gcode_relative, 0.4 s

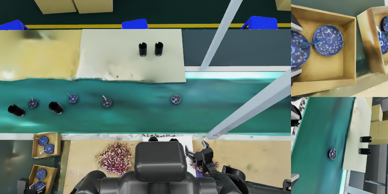R 226 -216 202, 83 25 -50, 29 -96 0, 88. L -1 678 32, 49 -7 -87, -14 -99 0, 64. Camera 45 30 1313, 38 2 -92, 1 -100 -2

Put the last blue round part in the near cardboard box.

T1 G91 G1 X0.0 Y0.0 Z0.0 A0.0 B0.0 C0.0 S88.5
T2 G91 G1 X0.3 Y0.5 Z-2.3 A0.0 B0.0 C0.0 S79.4
